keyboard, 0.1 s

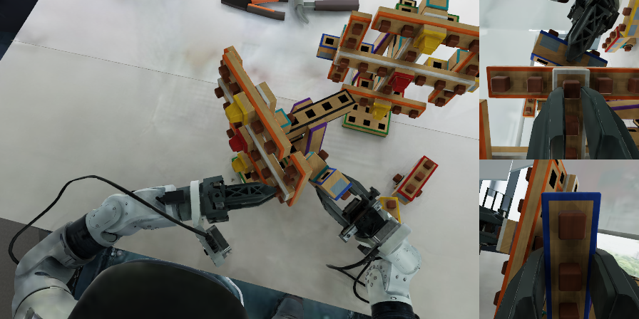R 133 496 165, -70 -46 55, 70 -28 66, 31. L 42 496 151, 99 -2 12, 2 100 1, 13. Camera 687, 0 92 38, 100 0 0

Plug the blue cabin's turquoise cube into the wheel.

R> a1 f2 s3 k1 e3 j3 x31 L> f1 s2 x13
